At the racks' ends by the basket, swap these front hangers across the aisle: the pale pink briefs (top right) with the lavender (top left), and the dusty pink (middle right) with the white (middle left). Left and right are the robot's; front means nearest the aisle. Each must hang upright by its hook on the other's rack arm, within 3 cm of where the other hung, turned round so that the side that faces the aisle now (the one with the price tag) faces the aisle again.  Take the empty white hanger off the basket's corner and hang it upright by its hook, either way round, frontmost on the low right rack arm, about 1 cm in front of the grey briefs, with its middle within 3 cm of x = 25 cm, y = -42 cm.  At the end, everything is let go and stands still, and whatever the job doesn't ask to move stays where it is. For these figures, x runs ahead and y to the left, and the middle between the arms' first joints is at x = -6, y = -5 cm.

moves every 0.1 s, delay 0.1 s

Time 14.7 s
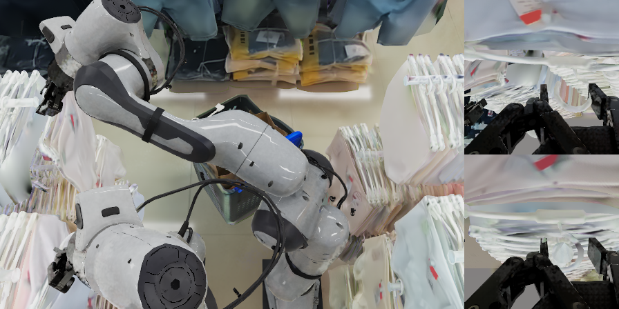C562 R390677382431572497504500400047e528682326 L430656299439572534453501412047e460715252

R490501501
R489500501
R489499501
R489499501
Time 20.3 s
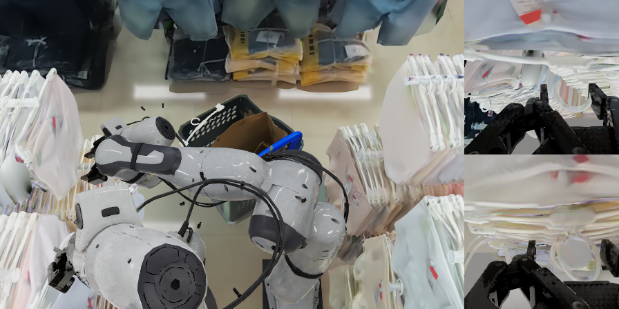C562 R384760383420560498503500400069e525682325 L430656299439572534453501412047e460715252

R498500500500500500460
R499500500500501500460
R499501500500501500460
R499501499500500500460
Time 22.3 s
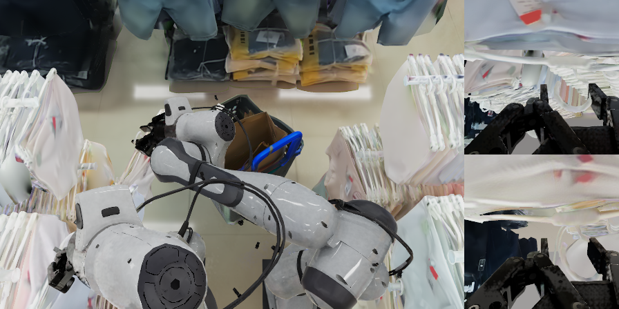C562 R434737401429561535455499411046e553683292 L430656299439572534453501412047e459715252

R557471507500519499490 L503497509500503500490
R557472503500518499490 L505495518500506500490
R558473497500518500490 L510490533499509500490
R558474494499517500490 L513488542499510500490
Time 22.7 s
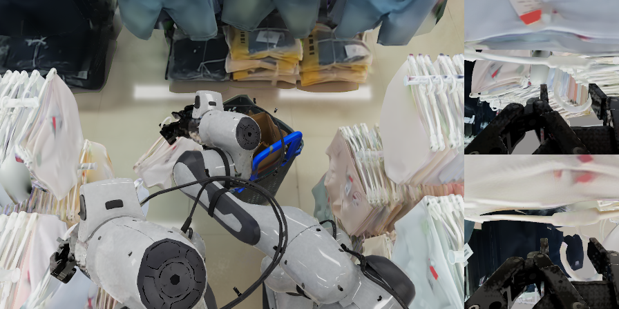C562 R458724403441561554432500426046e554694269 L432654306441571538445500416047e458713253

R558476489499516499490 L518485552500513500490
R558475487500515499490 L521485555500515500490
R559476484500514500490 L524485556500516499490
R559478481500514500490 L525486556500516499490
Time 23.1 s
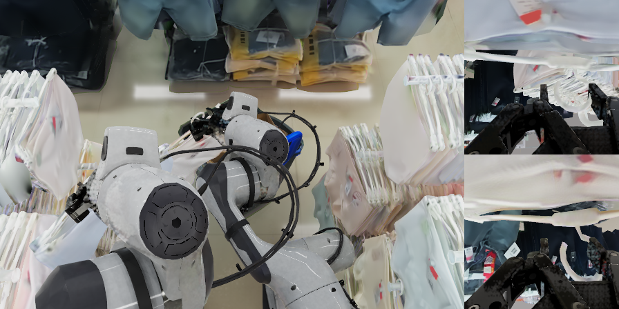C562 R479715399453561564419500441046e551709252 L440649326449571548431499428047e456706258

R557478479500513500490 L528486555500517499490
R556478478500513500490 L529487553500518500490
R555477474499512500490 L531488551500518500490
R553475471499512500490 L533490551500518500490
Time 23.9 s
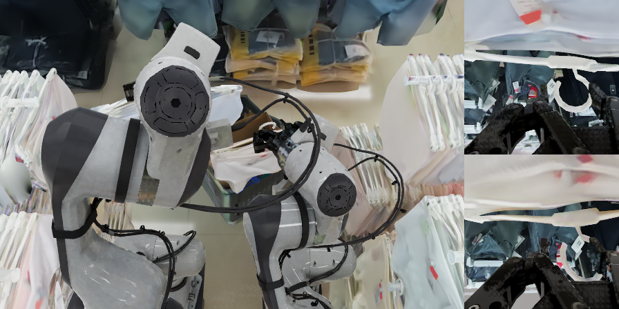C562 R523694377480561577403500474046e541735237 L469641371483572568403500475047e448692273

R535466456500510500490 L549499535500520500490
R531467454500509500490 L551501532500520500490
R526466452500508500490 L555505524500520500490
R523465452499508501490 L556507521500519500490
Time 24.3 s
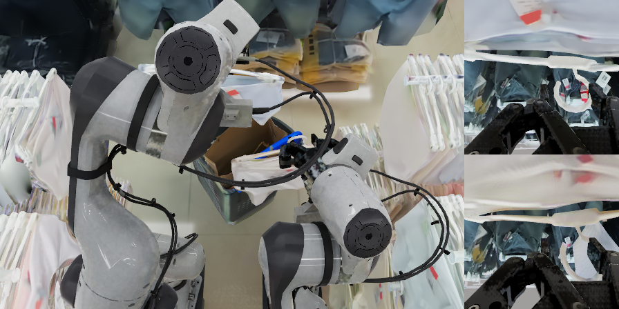C562 R538679356492561579401501489046e537737237 L494641386507572569400500509047e445687282

R518464450499508501490 L559510516500519500490
R516463450499507500490 L559512513500520500490
R512467454500505500490 L558513510500520500490
R509471459500504501490 L557514510500520500490
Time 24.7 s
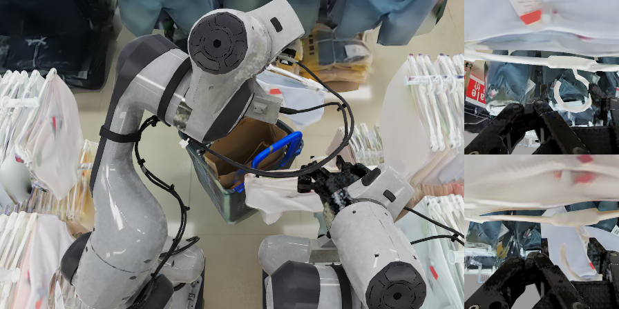C562 R543666338499561579400501498046e535734239 L516645391524572565406500535047e444685288

R507477468500504501490 L557516509500521500490
R505480473499503500490 L556516508500521500490
R503487483 L554517506500521500490
R503492488 L553518505500522500490
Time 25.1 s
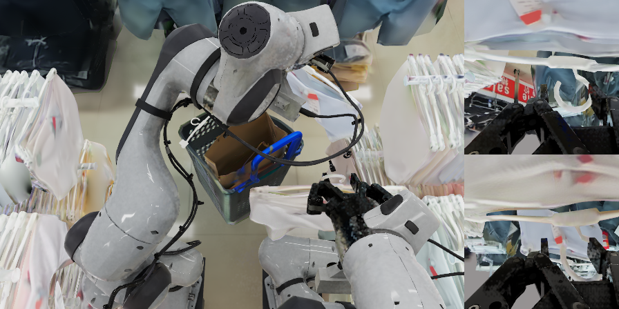C562 R545656325502561579400501502046e535728241 L544653394545572552424500565047e444682297

R503497494 L552519505500522499490
R502499497 L550520505499522499490
L549520502500522500490
L548520502500522500490
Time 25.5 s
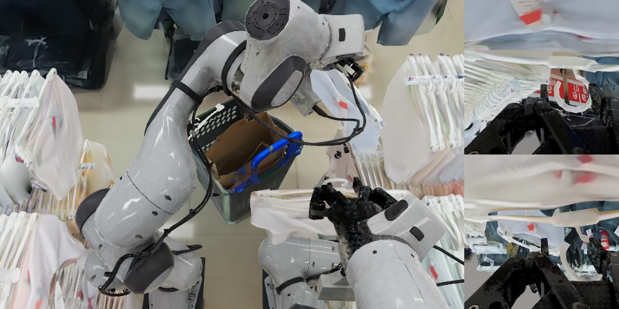C562 R545655323502562579400500502046e535727241 L566663395560572534450500587047e448680308

R502499499 L546520501500522500490
R502499499 L544520501500523500490
L539518500500521499490
L535516499499518499490
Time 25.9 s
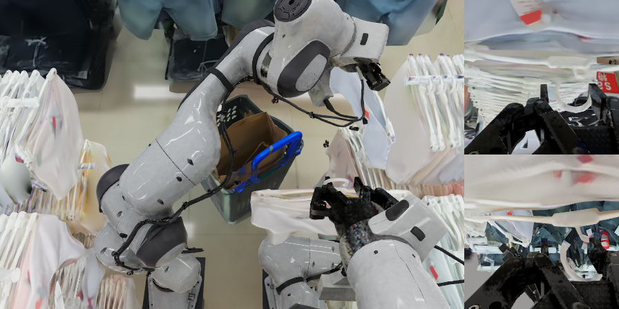C562 R546655323502561579400500503046e535727241 L585672394568572513480501598047e454679319

L527513499500514500490
L523511498500513500490
L511505499500507500490
L502500500
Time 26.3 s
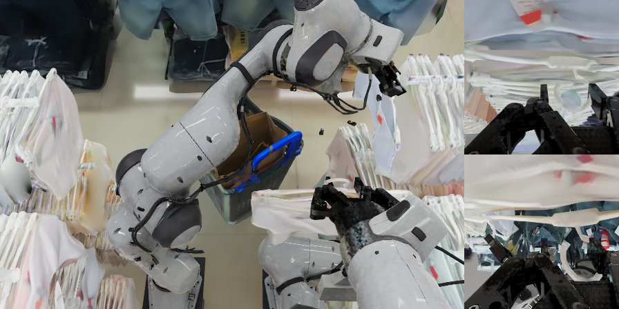C562 R546655323502561579400500503046e536727241 L594677394569572502496501600047e460680327

L498497500
hold
hold
hold
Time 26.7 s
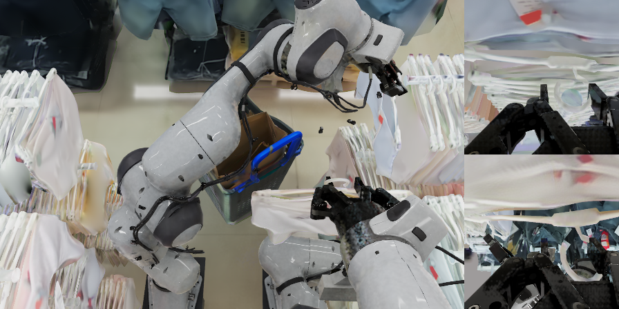C562 R546655323502561579400500503046e536727241 L594677394570572501497501600047e460681327

hold
hold
hold
hold
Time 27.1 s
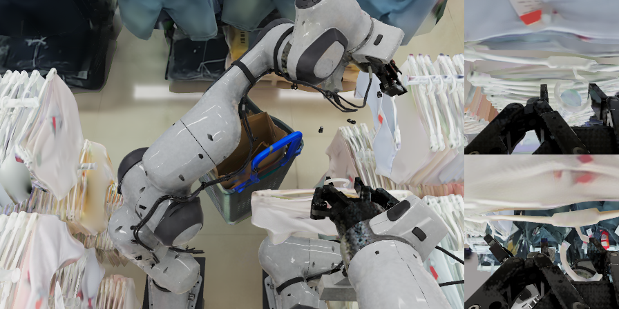C562 R546655323502561579400500503046e536727241 L594677394569572501497501600047e461681328

hold
L503501502
L506503504
L509503504
L509501504
L509500501
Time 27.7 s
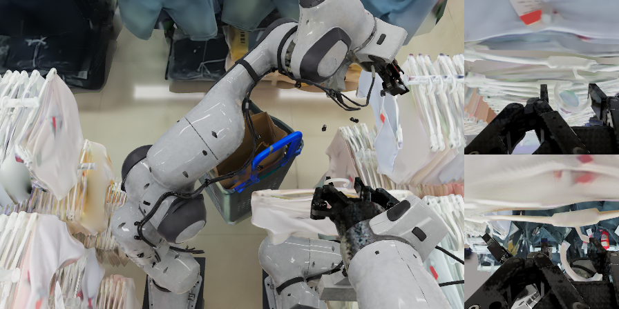C562 R546655323502561579400500503046e536727241 L596678395569572501497501600047e462681330

L510500501
L511500500
L510499501
L510499500
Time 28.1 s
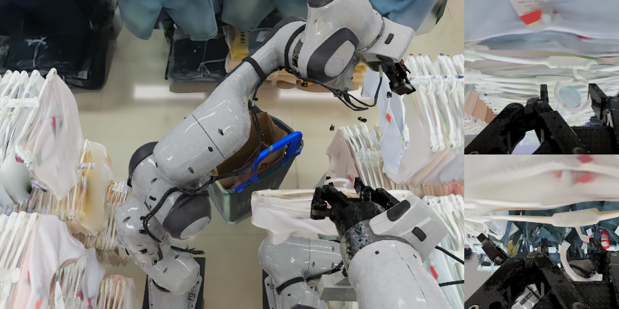C562 R546655323502561579400500503046e536727241 L600678396569572501497501600047e465682332

L510499500
L510500500
L510500501
L510500500
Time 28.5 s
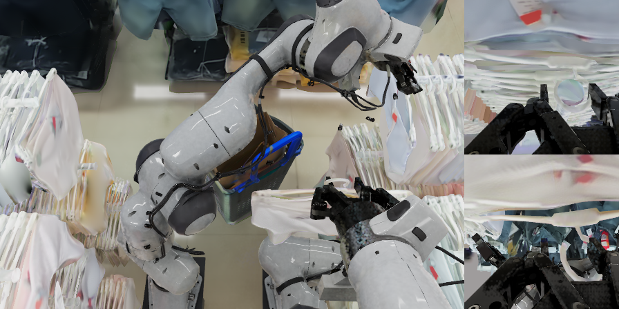C562 R546655323502561579400500503046e536727241 L604678396569572501497501600047e468684335

L510500500
L508503500
L506505500
L504505500501499500520
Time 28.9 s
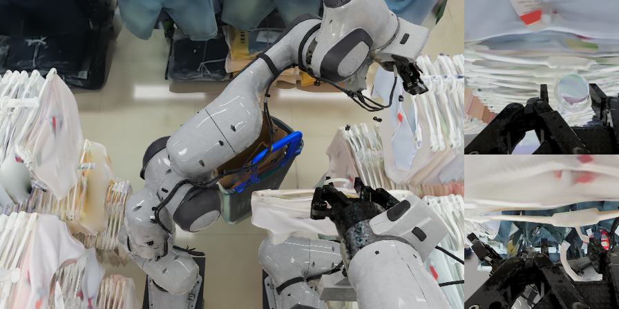C562 R546655323502561579400500503046e536727241 L607679396569572501497501600047e470685336

L501505501501499500520
L500505501501499501520
L500502500500500500512
hold
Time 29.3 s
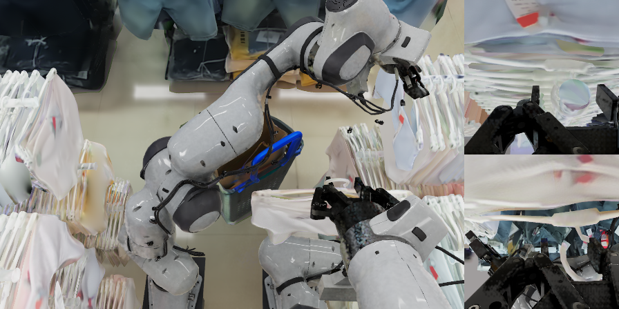C562 R546655323502561579400500503046e536727241 L608680396569572503496500600067e470685336

hold
hold
L489497498
L479493498
L468491498
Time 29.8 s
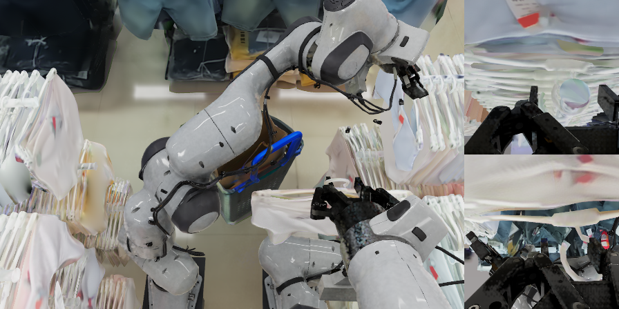C562 R546655323502561579400500503046e536727241 L604679396569572502497500600066e468684334

L468494498
L475517499
L483537500
L491554502499501499500
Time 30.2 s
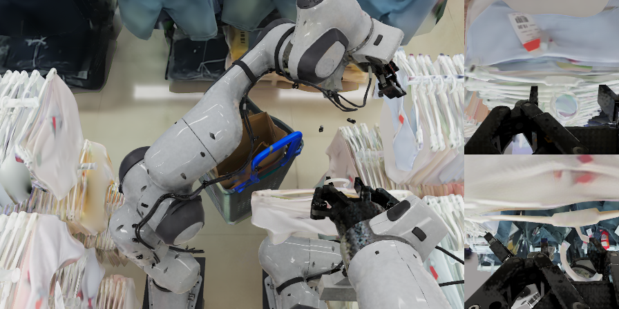C562 R546655323502561579400500503046e536727241 L593681395569573502497500600066e460681327

L493556502
L494557502
L495557500501500500500
L495558498501501500505
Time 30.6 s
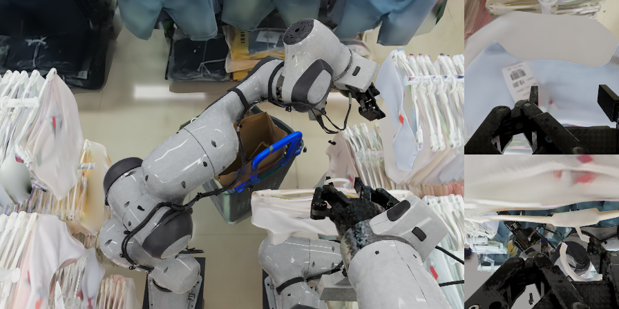C562 R546655323502561579400500503046e536727241 L590709396568573500498501600066e455679320

L495557498500500500505
L494556496500499499507
L494556494
L493554493
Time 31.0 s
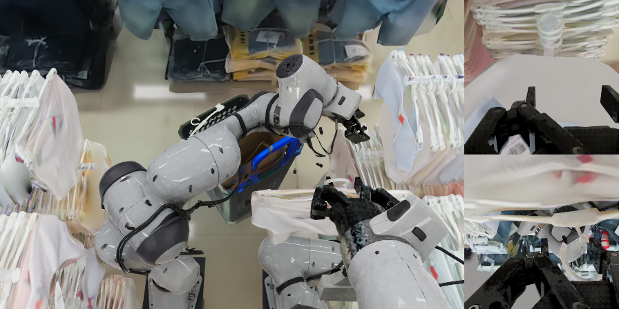C562 R546655323502561579400500503046e536727241 L588734395568573500498502600074e453679318

L494551493501499499500
L495541494
L496535494
L498526496501499498500
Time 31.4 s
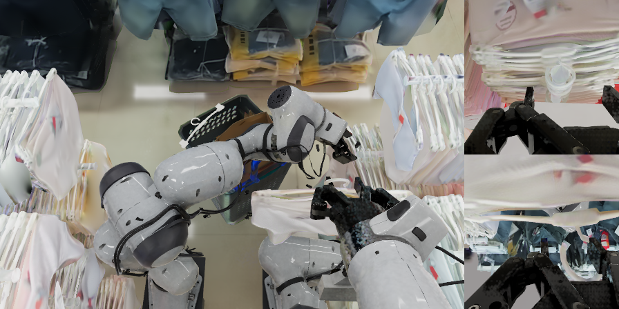C562 R546655323502561579400500503046e536727241 L585751392568573501497501600074e453679318

L499522497
L500512497
L500503500
L501498501
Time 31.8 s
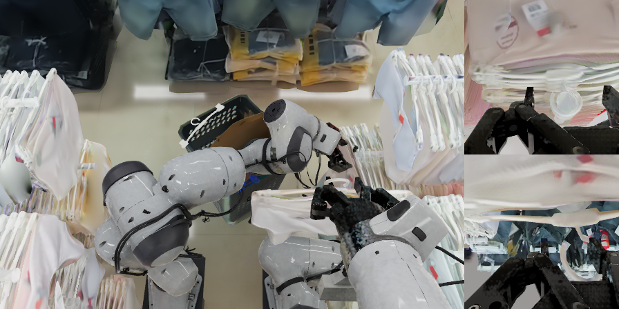C562 R546655323502561579400500503046e536727241 L584758391570572502496500600074e454679318

hold
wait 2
L511503501
L521506502
L528507503
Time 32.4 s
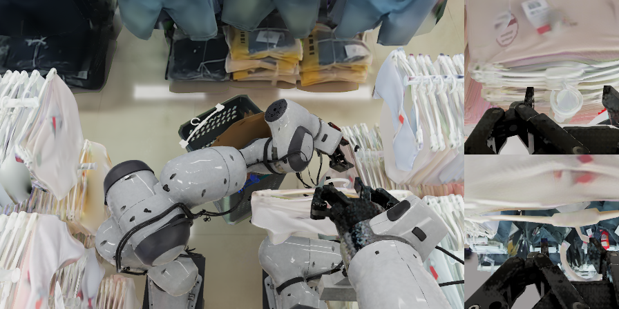C562 R546655323502561579400500503046e536727241 L588759391570572502497500600074e456680320

L526507503
L520504502
L516504502
L512503502
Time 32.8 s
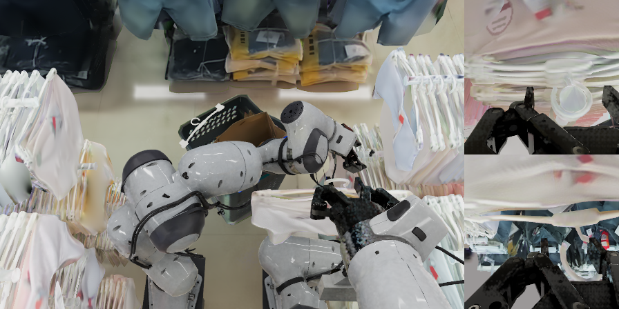C562 R546655323502561579400500503046e536727241 L597762392570572502497500600074e462681326

L510503501
L506501500499500500460
L504500500499500500460
L502499501500500500460
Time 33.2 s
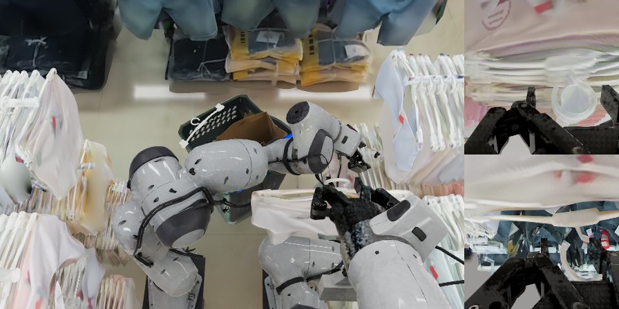C562 R546655323502561579400500503046e536727241 L599763392570572502497501600066e464681328

L501500501500500500460
L501500501500500501460
L501500501500500500460
L501500501500500500460
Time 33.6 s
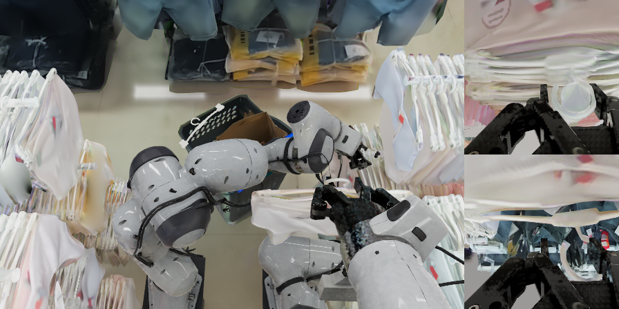C562 R546655323502561579400500503046e536727241 L600762392569572501497501600047e464682328

L501500501500500500460
L492496500501499500490
L484491500
L475492499
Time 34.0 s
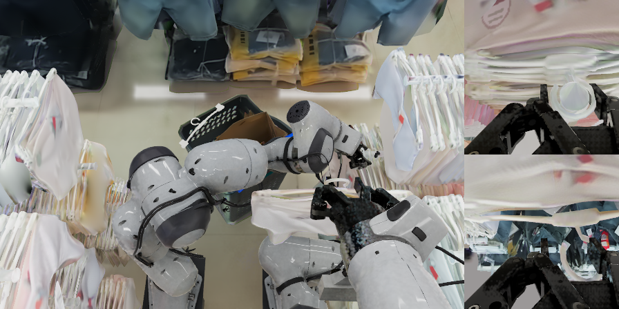C562 R546655323502561579400500503046e536727241 L597761393570572503496500600047e463681326

L473497496
L477492506
L482482515
R500500501 L489469527
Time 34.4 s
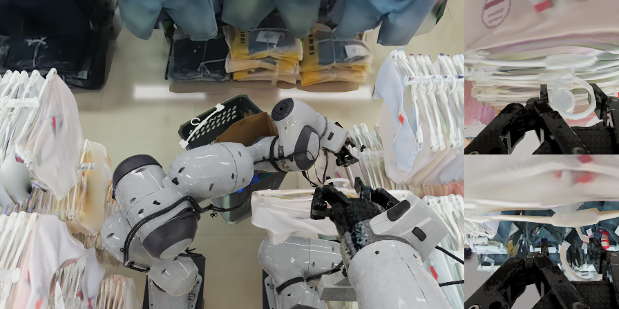C562 R546655323502561579400500503046e536726241 L588756396570571503496500600047e457680323

R500499502 L493466532
R501489515 L497461538
R503479527501498500490 L498459541
R504471540500496500490 L498457544
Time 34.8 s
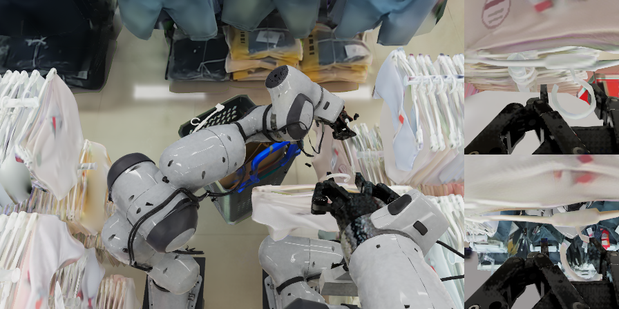C562 R546651329502561579400500502046e537722244 L585740412570571503496500600047e457680326

R505469542500495500490 L498456543499499501490
R506467543500496500490 L493459543500496500490
R506466545500497500490 L489461544500495500490
R507466547 L480465544499491501490
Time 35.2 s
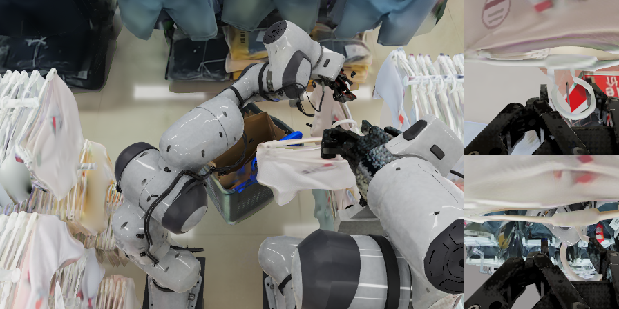C562 R549639345497561579400500496046e541709252 L583725429570571506491500600047e460682333

R507467548 L476467546499489501490
R508468548501500500490 L469473543500485500490
R508469548501501501490 L465478541500482500490
R509471549501504501490 L460483537500480501490
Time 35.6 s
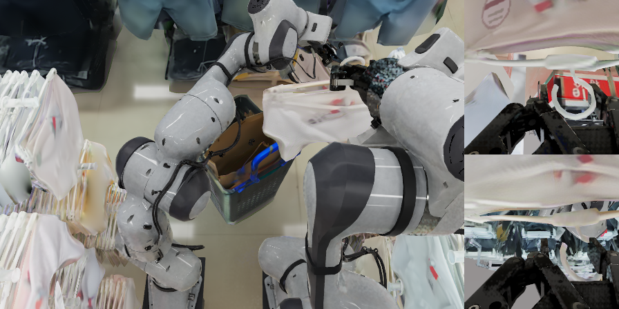C562 R552626367497561579400500496046e543694268 L571712449567571519472501596047e460683338

R509472550500505500490 L459486533500480501490
R510476551500509499490 L457492529500479500490
R512479552500512500490 L457495527500478500490
R512486549500517499490 L457498522500478501490
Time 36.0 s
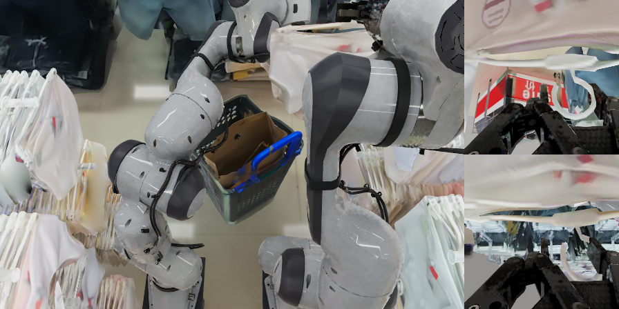C562 R557615392506561579400499509046e543683290 L550707466556571542440501580047e457682336

R513490546501520499490 L458499521500478501490
R510498537501521499490 L458502518501478500490
R509503530500521500490 L459504516501478500490
R509508521500521500490 L460506512500478500490
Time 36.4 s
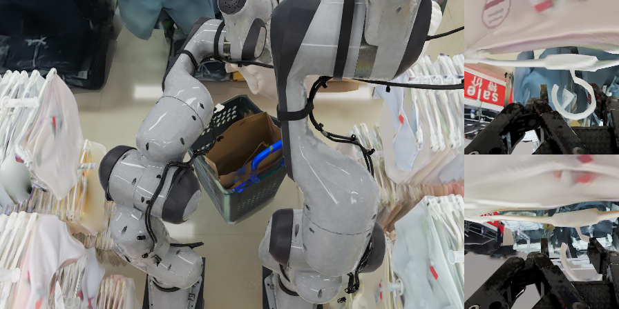C562 R561614408527561574406499535046e540680305 L534707475542572556419501559047e454681334

R508511518500521499490 L461506511500477501490
R508515514500522499490 L461508509501477501490
R507517512500522499490 L462509508501478501490
R508522510500521499490 L462511506500478500490
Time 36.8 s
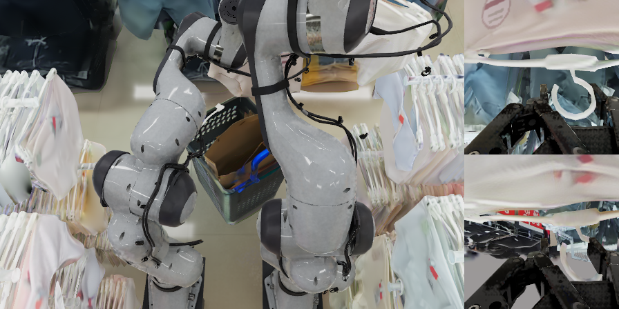C562 R565621416551561560424499566046e536680311 L515711481518572567403501525047e452680331

R509525508500521499490 L462511505500478500490
R509533505500521499490 L464512502501478501490
R509538503500522499490 L464513500501478501490
R511547500500521499490 L464515499500477501490
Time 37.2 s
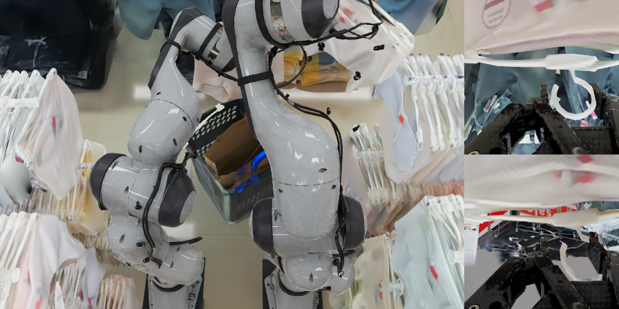C562 R570634419567561541449499586046e532680311 L499717483495572569400501492047e452680331

R510552498500520499490 L464515499500477500490
R512556494500517499490 L464515495501478500490
R511556493500514498490 L463516491501478501490
R511557490500512499490 L460517482500478501490
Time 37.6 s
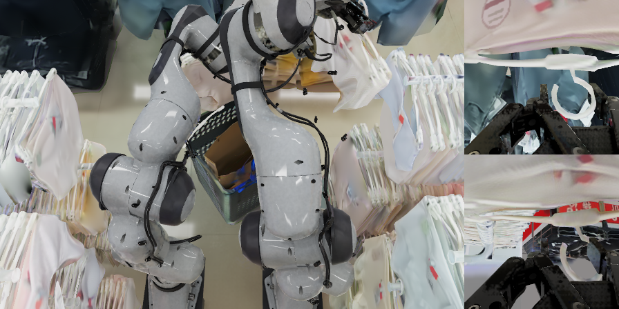C562 R574658418576561522473500596046e527682304 L482724482472572564409501458047e451680330

R511558490500510499490 L460516476500478500490
R511557489500509500490 L458516469500479500490
R511558487501508500490 L457517466500480501490
R510557486501506500490 L458518460501480501490
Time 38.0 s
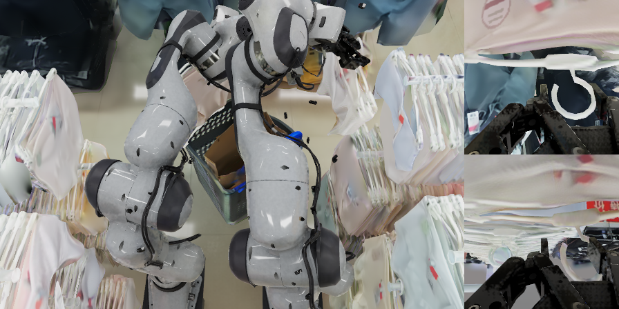C562 R578682413578561510487500599046e522685296 L464731470453572550427500431047e450679325

R509558485500504499490 L458517458501481500490
R509558485500504499490 L459516454500483500490
R510557485501504500490 L460515453500484500490
R510557484501503500490 L463516451500485500490
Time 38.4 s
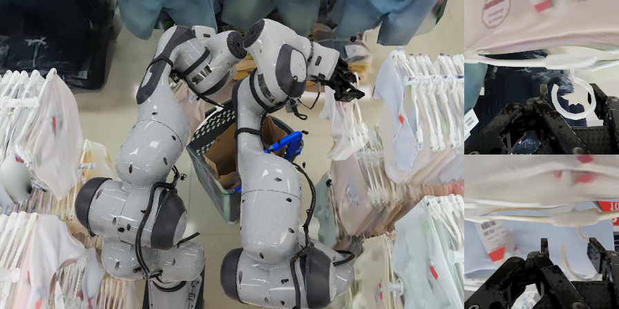C562 R581703408579561505493500600046e518689288 L448738454442572538446500416047e448679316

R509557483 L464516451500486500490
R508558482500501500490 L464515450500486500490
R509556482501502500490 L465514449500487500490
R509555483 L466514448500488500490
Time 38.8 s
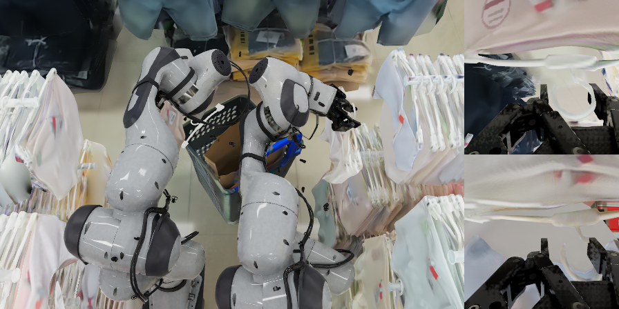C562 R584727401579561503497500600046e516693281 L431744434435572524466500406047e445681302

R508554483 L467514447501488500490
R507545484 L467514447501489500490
R506537487 L468514447500489500490
R505530490 L468513447500490499490
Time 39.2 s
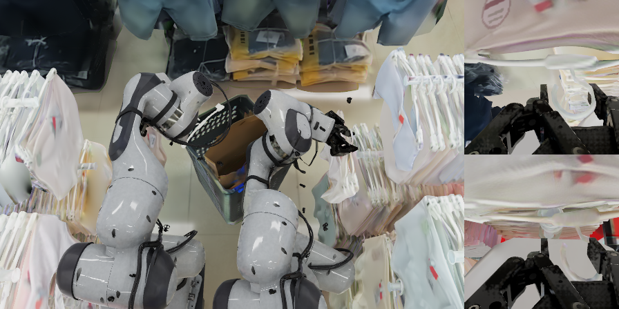C562 R587750394579561502497500600046e514697275 L415751409431572510486501401047e444687285

R505529490 L469513447500490500490
R504518493 L475511456500492500490
R503508496 L480508465500494500490
R501501498 L483506471500495500490
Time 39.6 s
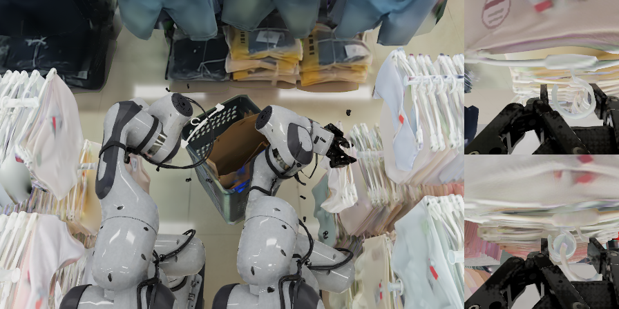C562 R588758392579561503497500600046e514698274 L404755392431572502498500400047e445694272

R501500498 L483506470500495500490
R501500498 L491504482
R501501498 L497501495
R501501498
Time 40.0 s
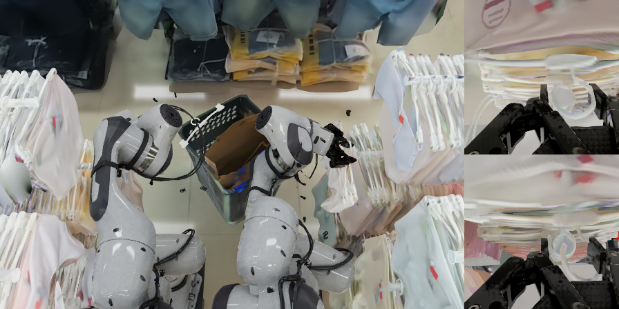C562 R588758392579561503497500600046e514698274 L399757383431572498503501400047e446699264

hold
hold
hold
hold
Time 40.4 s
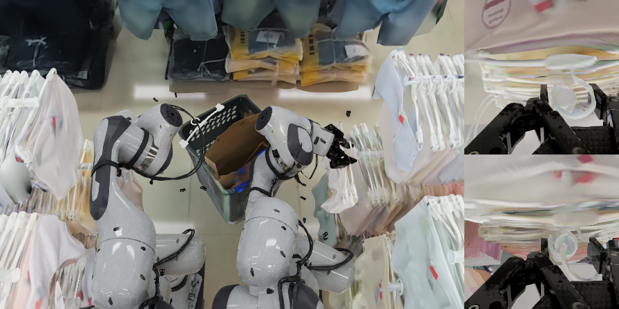C562 R588758392579561502497500600046e513698273 L399757383431572498503500400047e446699265

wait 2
R503502500 L497503500
R505504500 L494505500500501501490
R507505501499499500490 L491505500
R507504501 L490504500
R508503501 L490502500
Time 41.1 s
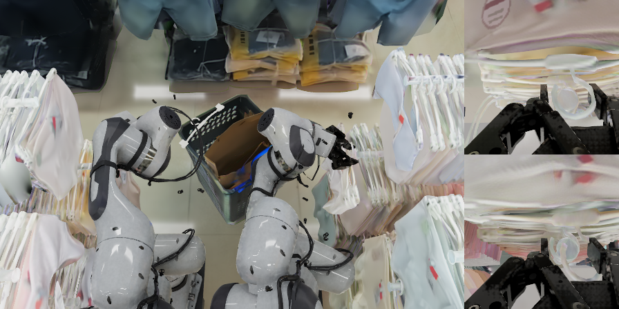C562 R590759391579561502497500600046e513698274 L397758383430571499503500400047e446699265

R508502501 L491501500
R509502502 L490500500
R508501502 L490500500
R509500502 L490500500
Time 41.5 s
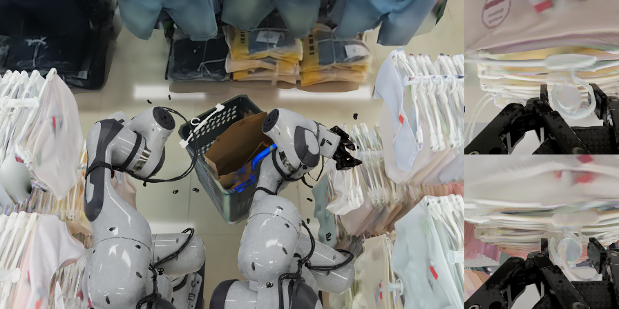C562 R593760391579561502497500600046e513697275 L392758383430571499503501400047e446699265

R508500501 L490500500e496500500
R509501501e507495502 L490500499e495500500
R508501502e507495502 L490500500
R508501502 L491500500
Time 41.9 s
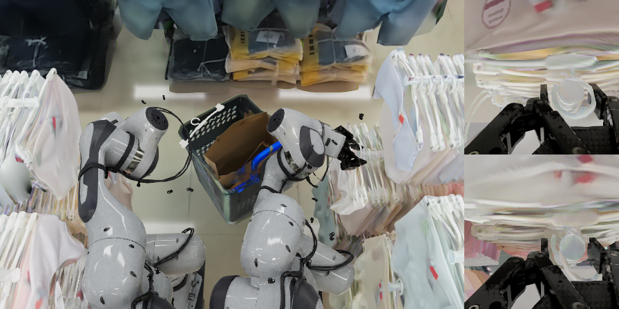C562 R596760391580561502497501600046e513697276 L389759383430571499503501400047e446699265

R507501502 L490501500
R506503501 L492504500
R504507501 L494507500
R502506501500500500521 L497506500500500500519
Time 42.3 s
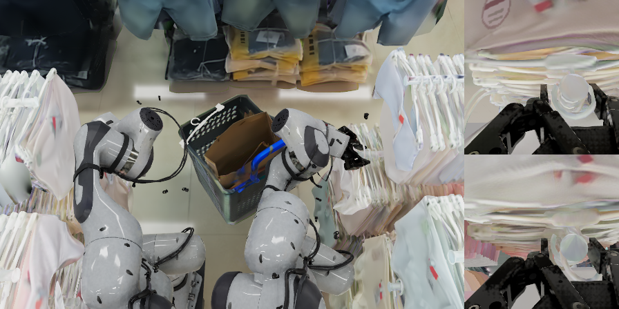C562 R599761392579561502497501600046e514696277 L385760383430571499502500400047e445698265

R501504501500500500521 L498504500500500500519
R501501501500500500521 L499501500500500500519
R501501501500500500514 L499501500500500500513
R501501501500500500505
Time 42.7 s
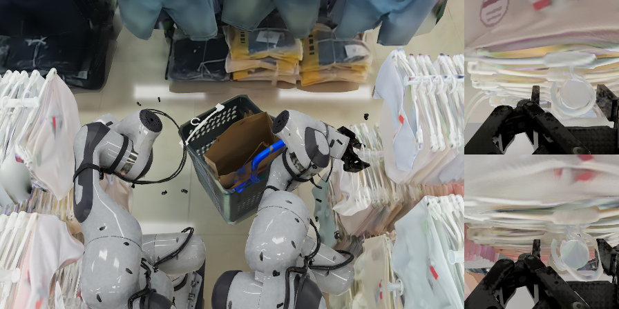C562 R599762392579561502496501600067e514695278 L385761383430571499502501400066e445698265

hold
hold
R489497501 L508498500
R478492500501499500500 L517494501
